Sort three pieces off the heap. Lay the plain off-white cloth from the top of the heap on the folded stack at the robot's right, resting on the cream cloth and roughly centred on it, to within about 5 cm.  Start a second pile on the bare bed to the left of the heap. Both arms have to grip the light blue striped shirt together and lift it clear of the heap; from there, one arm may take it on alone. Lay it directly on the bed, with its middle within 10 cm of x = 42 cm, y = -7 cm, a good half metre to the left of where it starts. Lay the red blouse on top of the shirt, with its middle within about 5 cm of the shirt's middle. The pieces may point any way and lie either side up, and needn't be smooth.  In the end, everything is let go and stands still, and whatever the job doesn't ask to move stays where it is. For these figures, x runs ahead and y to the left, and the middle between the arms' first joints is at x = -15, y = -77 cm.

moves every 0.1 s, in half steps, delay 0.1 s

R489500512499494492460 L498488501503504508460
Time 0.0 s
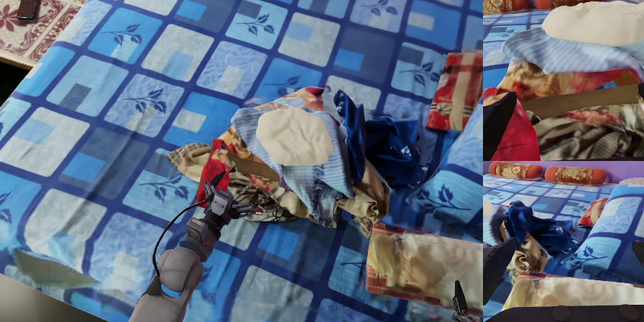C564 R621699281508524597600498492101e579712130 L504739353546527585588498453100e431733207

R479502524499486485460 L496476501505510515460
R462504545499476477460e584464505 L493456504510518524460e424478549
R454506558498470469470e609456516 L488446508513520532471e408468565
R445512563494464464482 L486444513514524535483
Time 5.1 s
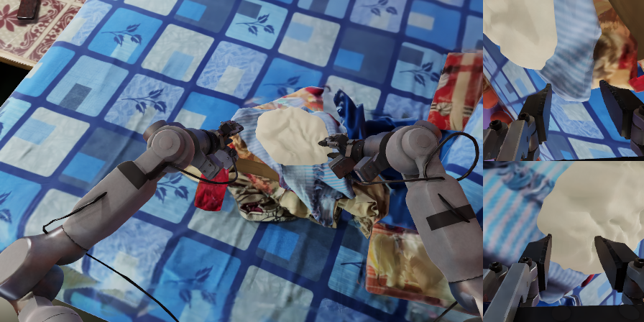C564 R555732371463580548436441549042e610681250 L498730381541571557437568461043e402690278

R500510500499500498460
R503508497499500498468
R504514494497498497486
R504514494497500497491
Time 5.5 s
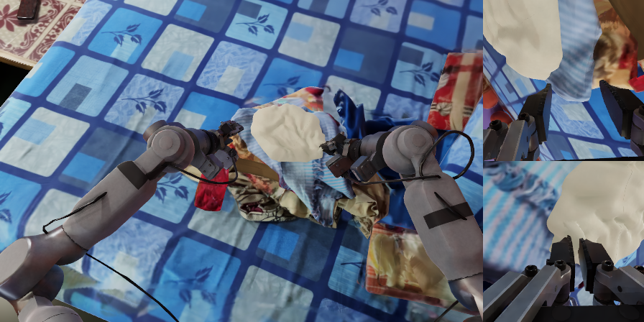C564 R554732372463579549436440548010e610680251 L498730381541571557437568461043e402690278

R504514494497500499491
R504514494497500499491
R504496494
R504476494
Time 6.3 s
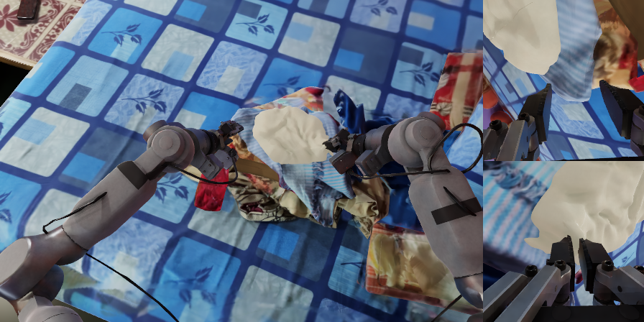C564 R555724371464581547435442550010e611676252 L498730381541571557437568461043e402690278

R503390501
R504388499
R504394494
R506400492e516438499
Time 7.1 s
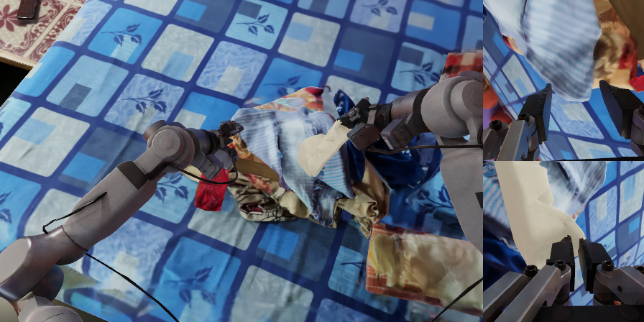C564 R557692368464580547435442549010e614659253 L498730381541571557437568461043e402690278

R498494501
R498494501
R498494501
R498494501
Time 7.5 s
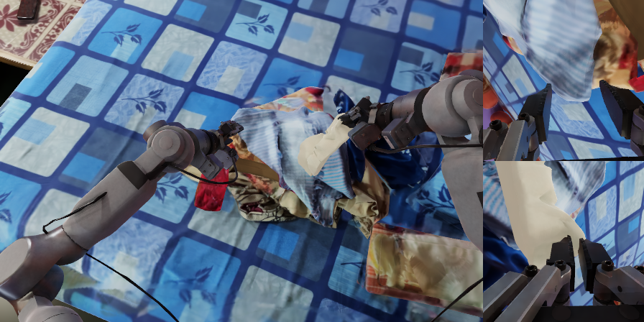C564 R557691368464580548435442549010e614658253 L498730381541571557437568461043e402690278

R498494501
R498496501
hold
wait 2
R517490482
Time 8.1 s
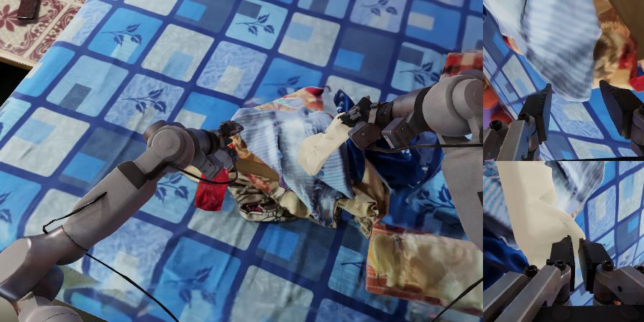C564 R557691368464580548435442549010e615658253 L498730381541571557437568461043e402690278

R534482463
R567478441
R580478424e570478421
R597490420502514499491e580480399
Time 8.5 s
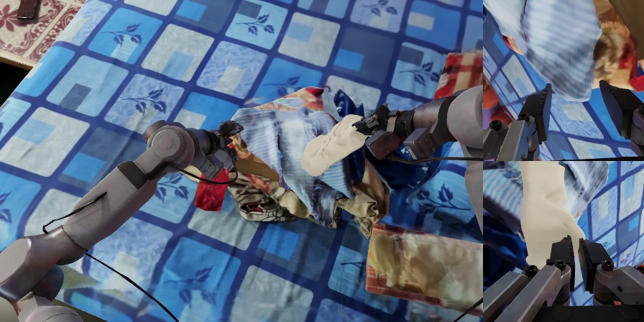C564 R566687359463580548436441549010e622658245 L498730381541571557437568461043e402690278

R605502424503528497491
R603516425502532499491
R602522427503532501491
R605524430503532501491
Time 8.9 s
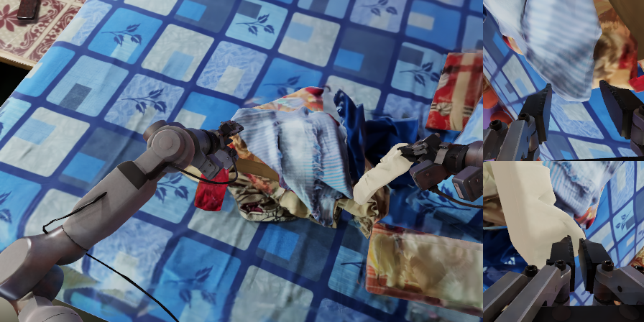C564 R589687344474579556447440560010e636657223 L498730381541571557437568461043e402690278

R603524431502532499491
R603528431502532499491
R603530429504534501491
R586540435503526501491
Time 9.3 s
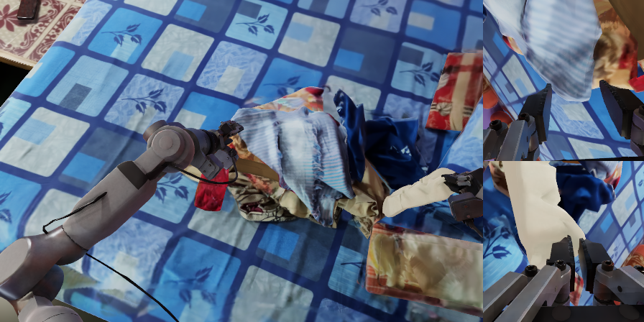C564 R612691330488577562464438570010e642658201 L498730381541571557437568461043e402690278

R565550438500516500491
R542564443500508500491
R529576443
R521572432
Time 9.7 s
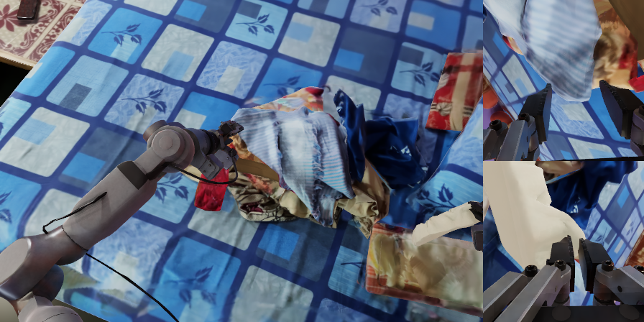C564 R625701319495576565472436572010e643658182 L498730381541571557437568461043e402690278

R522562423
R525550419
R526546415
R527548417
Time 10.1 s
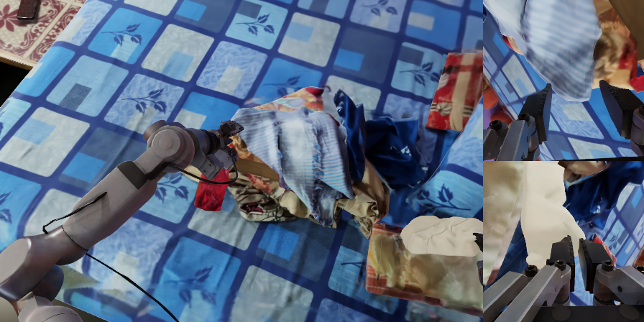C564 R630711304495576565472436572010e640654166 L498730381541571557437568461043e402690278

R524552422
R520558430
R522562433
R518566437
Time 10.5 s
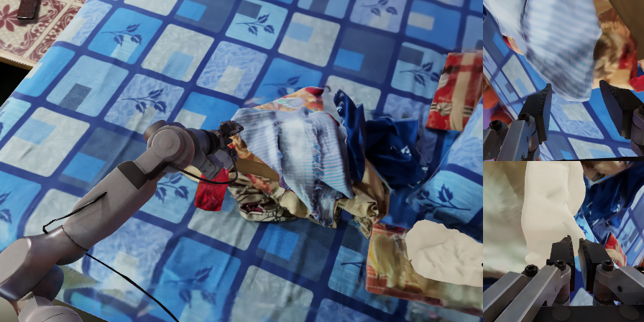C564 R635720290495575565472436572010e636647153 L498730381541571557437568461043e402690278

R518570441
R511566452e492470490
R510562461e497474499
R512556466
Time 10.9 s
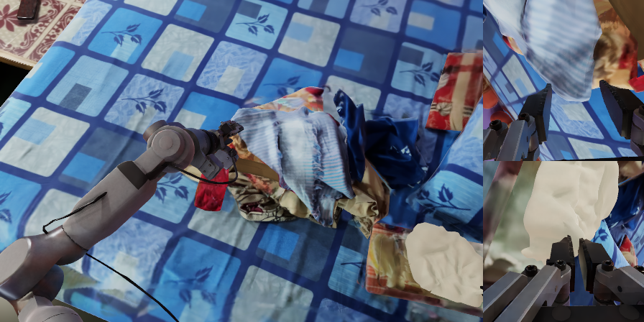C564 R638732281494576565472436572010e633643148 L498730381541571557437568461043e402690278

R512556468
R511554471
R511552475
R507532485
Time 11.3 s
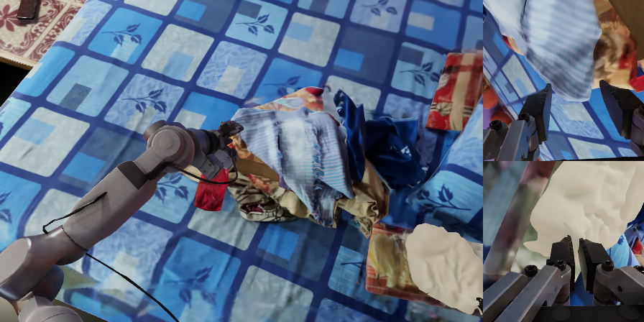C564 R639741276494576565472436572010e633641148 L498730381541571557437568461043e402690278

R503516490
R502506495
R502506495
R501506496
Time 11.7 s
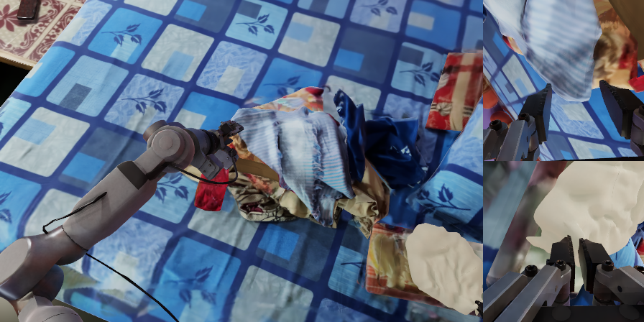C564 R640743275494576565472437572010e633641148 L498730381541571557437568461043e402690278

R501506496
R501504496
R501504497
hold
hold
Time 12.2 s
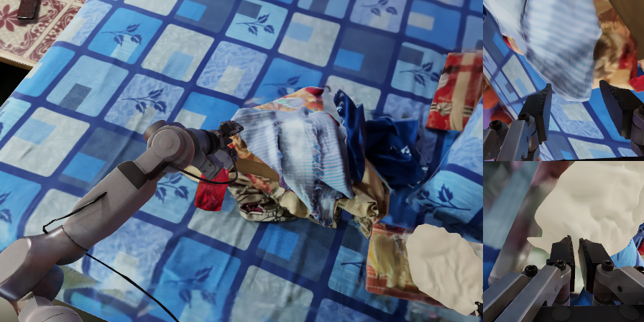C564 R640744275495576564472437572010e633641149 L498730381541571557437568461043e402690278

hold
hold
R500500500500500500533
R500500500500500500533
R500500500500500500526
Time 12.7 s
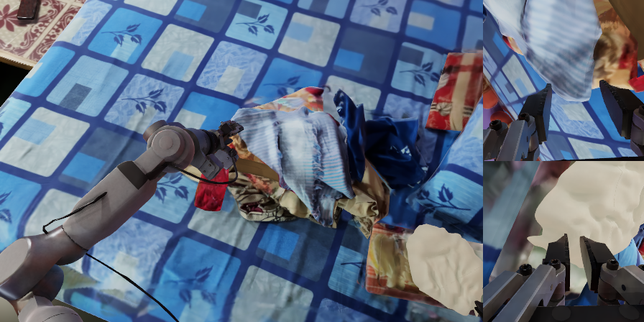C564 R640744275495576564472437573024e633641149 L498730381541571557437568461043e402690278

R500500500500500500509
hold
hold
hold
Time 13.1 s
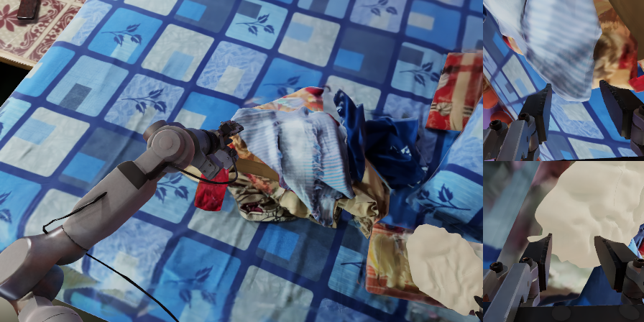C564 R640744275495576564472437573042e633640148 L498730381541571557437568461043e402690278

hold
R500474494 L504506507
R500448487 L510512511
R491408499 L513512513
R474386511502496499500 L512510511
R444408553503488503500 L506504506
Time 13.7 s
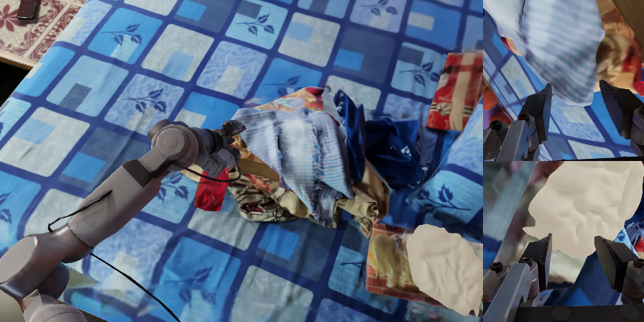C564 R639733272494577563473438574042e631638145 L500732383541571557437568461043e404692279

R424442585504482505500
R406470602504480507500e544554572
R412480602506482504500e542562581
R413490599504484505500
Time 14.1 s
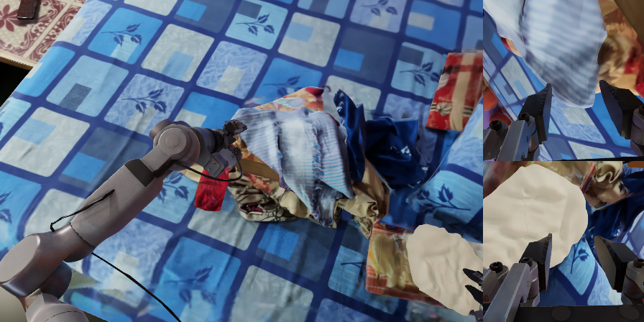C564 R623723288484576563467436569042e636646154 L501732384541571557437568461043e405692279

R414486601504484505500
R415484603504484507500
R417484602504486507500
R419486602502486506500e500588616
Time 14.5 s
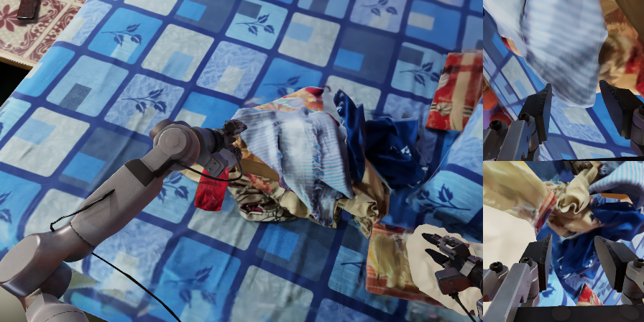C564 R605722308474574561462433564042e641661174 L501732384542571557437568461043e405692279

R419486602502484506500e488588620
R417494602504486507500
R422504601504486507500
R422516599502490506500
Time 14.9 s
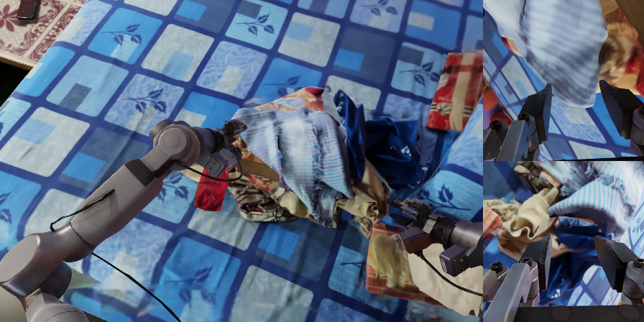C564 R587721329464572559457431558042e639677199 L501732384542571557437568461043e405692279

R425530597
R429542590
R436548583e445544586
R456540562e454536562
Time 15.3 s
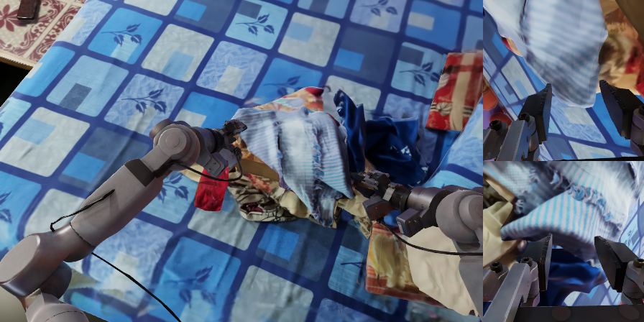C564 R571728348461571558456430556042e631684219 L501732384542571557437568461043e405692279

R467528541
R493512522
R498504507
R503498503
